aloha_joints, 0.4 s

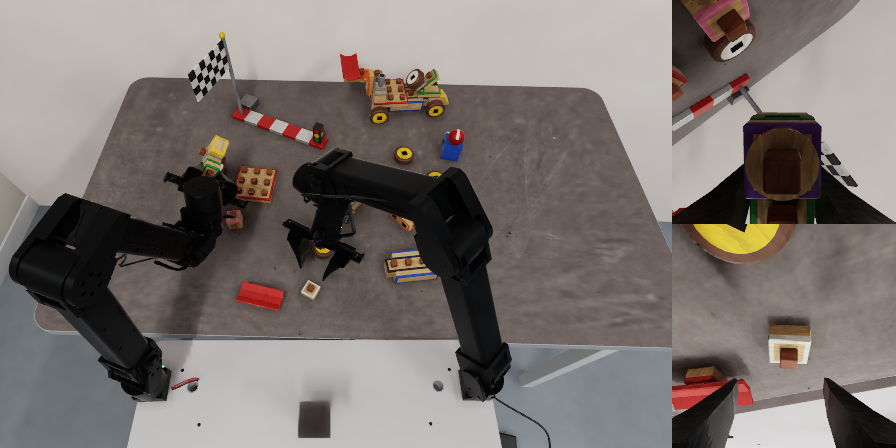R joints 44 121 91 -68 -27 70, 215 7 64, -41 25 -87, -48 -88 -3, 50. L joints -21 97 32 49 -31 -150, 426 239 128, 94 20 -26, 0 80 61, 31. Camera -142 -32 836, 52 -1 -86, 0 -100 1
[-0.370, 1.701, 0.564, 0.860, -0.546, -2.615, 0.36, 0.764, 2.107, 1.596, -1.188, -0.475, 1.214, 0.57]

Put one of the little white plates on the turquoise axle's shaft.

[-0.345, 1.706, 0.560, 0.867, -0.548, -2.617, 0.00, 0.775, 2.127, 1.577, -1.178, -0.484, 1.226, 0.58]
